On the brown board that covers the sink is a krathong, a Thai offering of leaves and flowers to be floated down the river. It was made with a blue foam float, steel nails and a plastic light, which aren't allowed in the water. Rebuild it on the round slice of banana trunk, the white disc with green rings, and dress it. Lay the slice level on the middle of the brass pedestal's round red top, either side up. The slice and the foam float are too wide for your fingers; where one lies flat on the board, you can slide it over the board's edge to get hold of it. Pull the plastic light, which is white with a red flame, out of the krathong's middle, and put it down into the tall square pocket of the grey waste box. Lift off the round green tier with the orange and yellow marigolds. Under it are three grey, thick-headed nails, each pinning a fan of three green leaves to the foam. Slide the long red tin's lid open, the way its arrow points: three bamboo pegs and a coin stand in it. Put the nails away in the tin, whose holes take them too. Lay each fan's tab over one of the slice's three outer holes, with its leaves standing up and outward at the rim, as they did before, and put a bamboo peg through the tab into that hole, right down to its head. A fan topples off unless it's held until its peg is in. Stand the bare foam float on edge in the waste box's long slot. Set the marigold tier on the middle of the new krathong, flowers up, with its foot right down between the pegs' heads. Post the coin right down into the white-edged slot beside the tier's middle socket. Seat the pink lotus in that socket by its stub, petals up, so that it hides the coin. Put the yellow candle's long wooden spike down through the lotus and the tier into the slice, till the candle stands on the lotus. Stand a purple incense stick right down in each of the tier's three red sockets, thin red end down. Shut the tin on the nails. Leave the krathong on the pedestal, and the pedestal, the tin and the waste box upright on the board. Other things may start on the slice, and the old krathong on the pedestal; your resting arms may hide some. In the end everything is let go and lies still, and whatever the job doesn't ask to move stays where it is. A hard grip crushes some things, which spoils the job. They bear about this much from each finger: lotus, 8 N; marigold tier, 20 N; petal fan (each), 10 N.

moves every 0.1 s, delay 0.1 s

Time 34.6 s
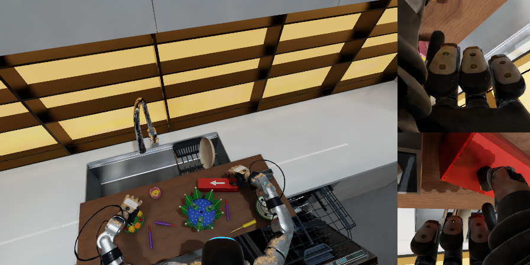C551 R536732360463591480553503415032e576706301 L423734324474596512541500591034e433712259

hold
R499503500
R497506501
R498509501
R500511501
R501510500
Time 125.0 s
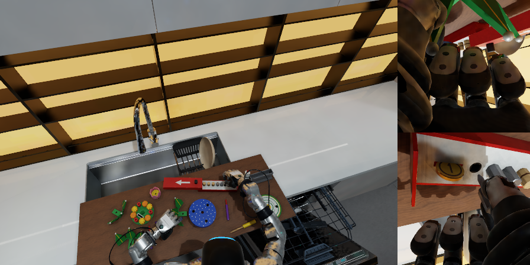C551 R529737360450586492528507404013e573719297 L471741313524590537571457556004e454741256

hold
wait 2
R500502500498500501490 L500501500
R501503501497500502490
R501505501495500503490 L500503500
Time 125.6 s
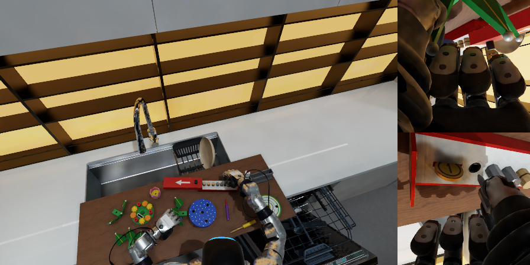C551 R529737360450586491528507404013e573719298 L472740313525589538571456556004e455741256

R501505501495500503490 L500504500
R499501501497500503490 L500506500
R500497501 L500505500
R499497501 L500504500
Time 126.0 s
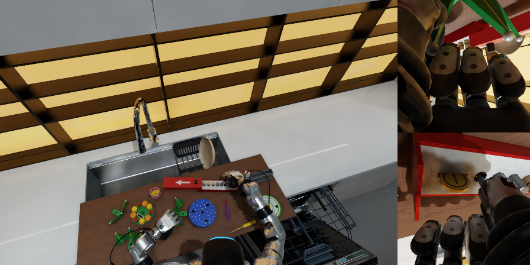C551 R530740360449585488527503404013e572719298 L472742313525589538571456556004e455741256

R499498501 L500503500
R500500501 L500503500
R500502501 L500502500e496497496
R500504500 Le495497495
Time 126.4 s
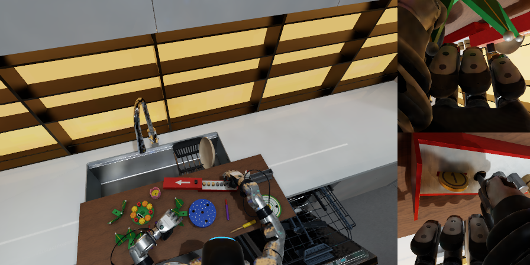C551 R529740360448585488527503404013e572719298 L472742313526589539570455555004e456742256

R500506500 L501502499
R500507500 L501502499
R500507500 L501502499
R500506500 L501502499
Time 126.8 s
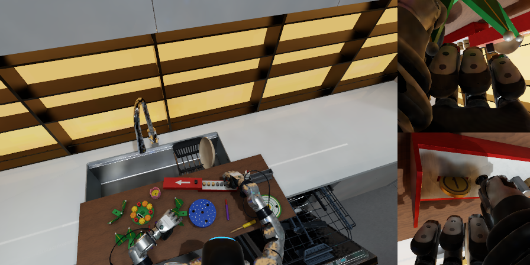C551 R529741360447584488527504404013e572720297 L472742313526588539570455555004e455741256

R500505500 L500502499
R500503500
R500502500
hold
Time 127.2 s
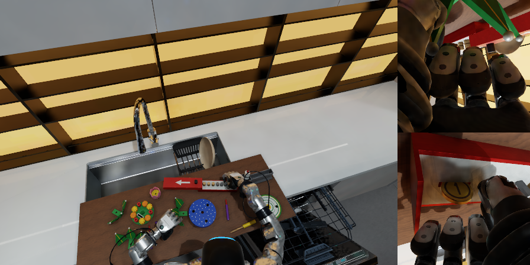C551 R529743360447584488527503404013e572721297 L472742313526588539570455555004e455741255

hold
hold
hold
hold
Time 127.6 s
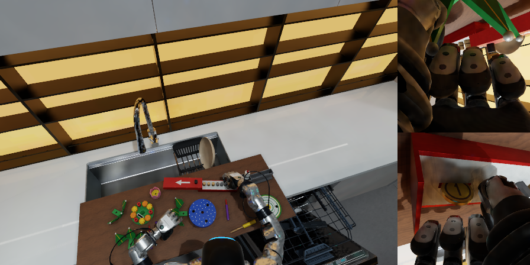C551 R529743360447584488528503404013e572721297 L472742313526589539570455555004e455741255

hold
R500500500500500500514
R500499500500500500511
R500499500500500500506
hold
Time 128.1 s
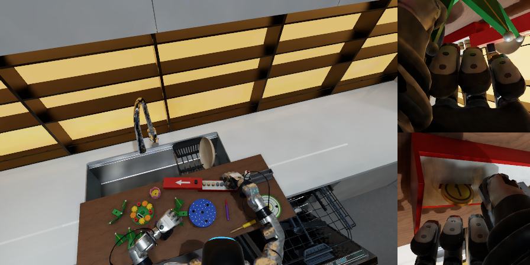C551 R529743360447584488528503404017e572721297 L472742313526589539570455555004e455741255

hold
hold
R500493500
R500486500
R500481500
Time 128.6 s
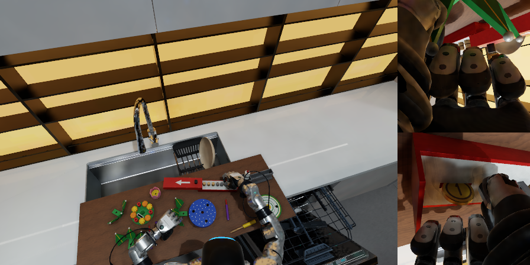C551 R529742360448584487528502404017e572720297 L472742313526589539570455555004e455741255

R500480500
R499485496503500501505
R498491492505499501505
R495493483511498501506
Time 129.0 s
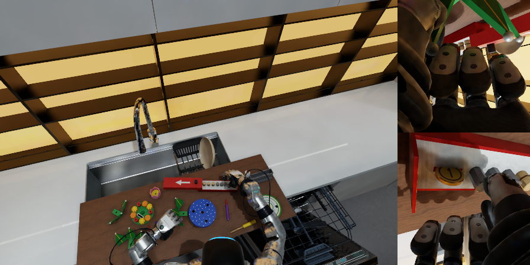C551 R529737359448584488528503404019e573719297 L472742313526589539571455555004e455741255

R494493477516498501505
R493490471521497501506
R491486469524496501505
R490485468525496501506
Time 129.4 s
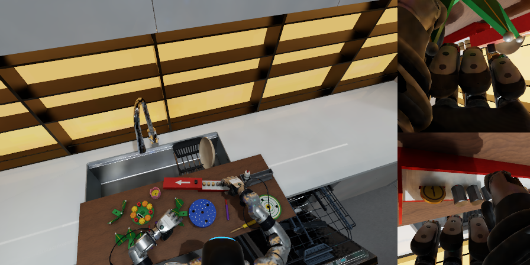C551 R527737350447585499532519407024e578724290 L472742313526589539571455555004e455741255

R490485468525496501505
R490488466525496501506
R490489465525496501505
R490489465524496501506
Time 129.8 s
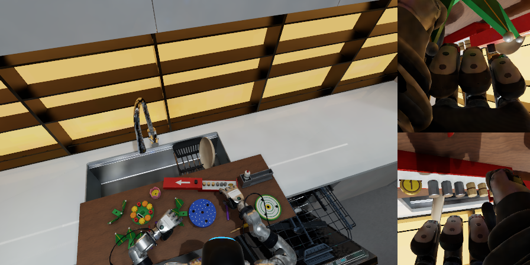C551 R523734338445581519535544417029e582730278 L472742313526589539571456555004e455741255

R490489465524496501505
R490489464524496500506
R489490463524495500505
R488491464523495500505
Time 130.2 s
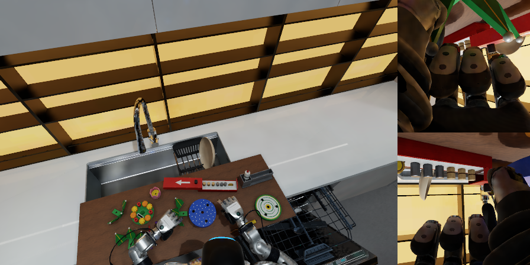C551 R520731326444573538538564434033e583732267 L472742313526589539571456555004e455741255

R489494467520495501500
R491495474515496501500
R493501479511497501500
R494506483508497500500
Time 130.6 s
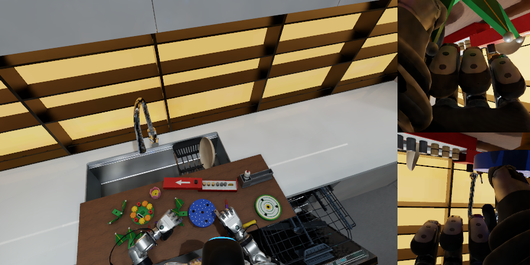C551 R517729316441563551541577451035e584733258 L472742313526589539571456555004e455741255

R495510485506498500500
R496510487504498500500e495502484
R497507490
R497506493
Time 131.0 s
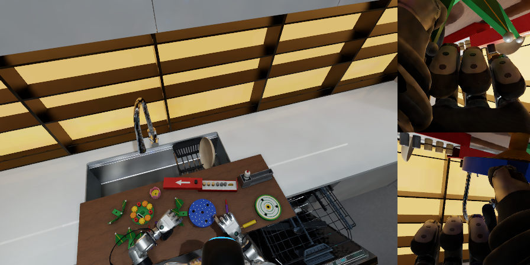C551 R516731313440559554542580458035e583733254 L472742313526589539571456555004e455741255

R498507495501499501500
R498510495
R498511494
R498509494
